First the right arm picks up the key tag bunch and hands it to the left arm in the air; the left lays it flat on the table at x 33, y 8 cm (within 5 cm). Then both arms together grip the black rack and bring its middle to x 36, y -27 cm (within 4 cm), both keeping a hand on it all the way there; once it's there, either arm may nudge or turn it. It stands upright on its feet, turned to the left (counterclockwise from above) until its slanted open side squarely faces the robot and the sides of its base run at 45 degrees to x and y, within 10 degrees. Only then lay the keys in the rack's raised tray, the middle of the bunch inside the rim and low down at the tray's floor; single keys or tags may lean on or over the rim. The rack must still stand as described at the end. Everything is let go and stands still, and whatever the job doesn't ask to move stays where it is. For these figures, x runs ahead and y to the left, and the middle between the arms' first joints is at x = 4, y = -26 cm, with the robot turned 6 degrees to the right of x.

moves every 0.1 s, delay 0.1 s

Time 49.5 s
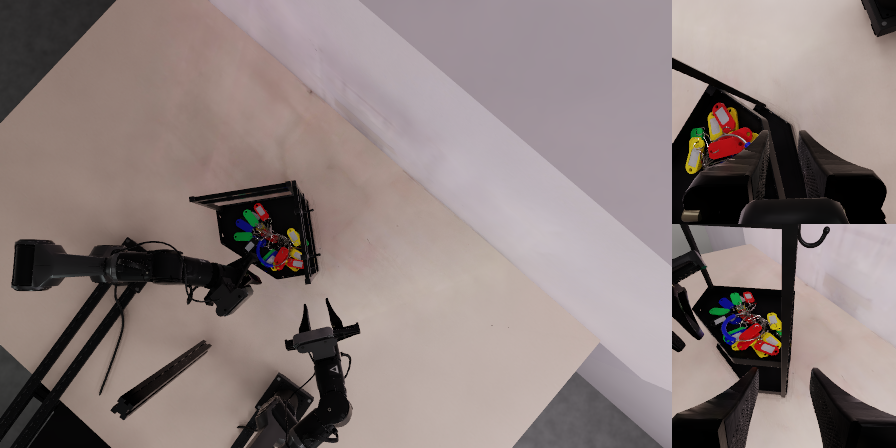C587 R489749219479554581597501525043 L451762228554582480431529434024

L506492505501499497500
L506492505501499497500
L506493505501499497500
L506493505501499497500
L506492505501499497500
L506492506501499497500
L506493505501499497500
L506492505501499497500
L506492506501498497500
L506493506501498497500
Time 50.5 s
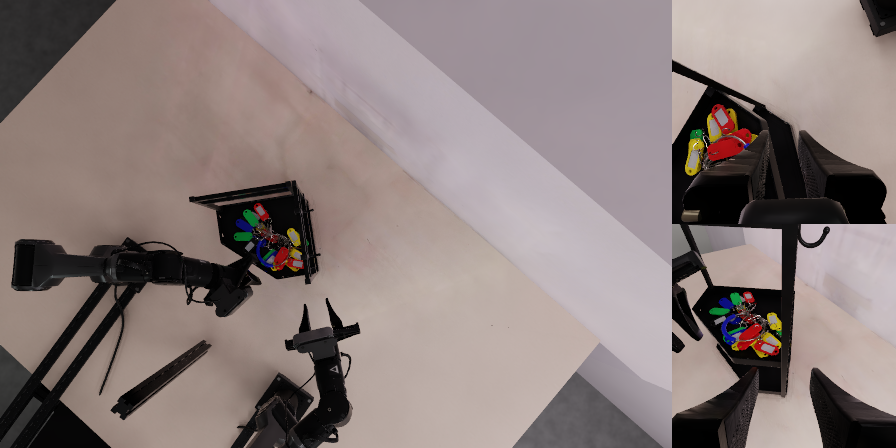C587 R489749219479554581597501525043 L451762228554582480431529434024

L506493505501498497500
L506493505501498497500
L506493506501498497500
L506492506501498497500
L506493506501498497500
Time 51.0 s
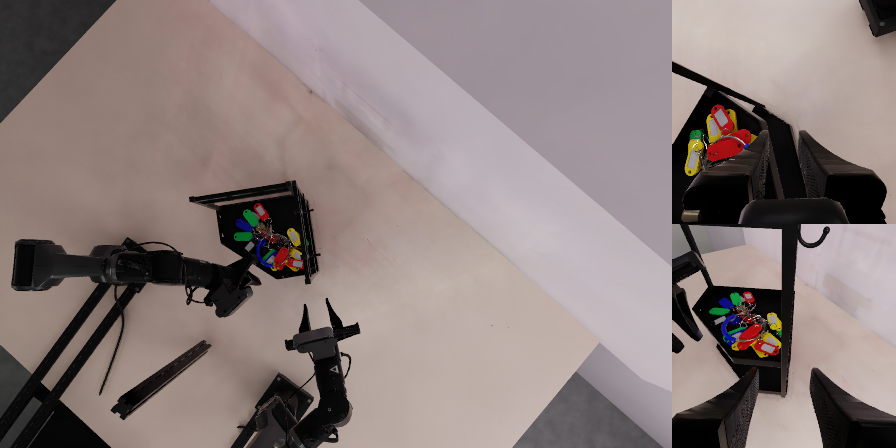C587 R489749219479554581597501525043 L451762227554582480431529434024

L506493506501498497500
L506493506501498497500
L506493506501498497500
L506492506501498497500
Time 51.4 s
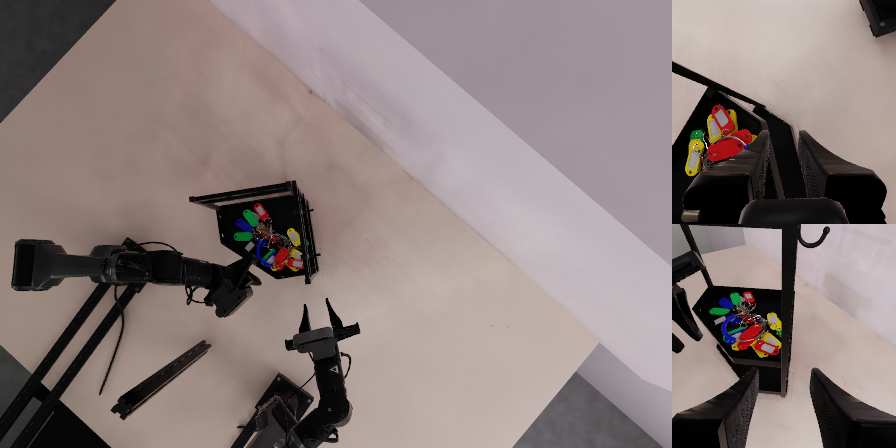C587 R489749219479554581597501525043 L451762227554582480431529434024

done
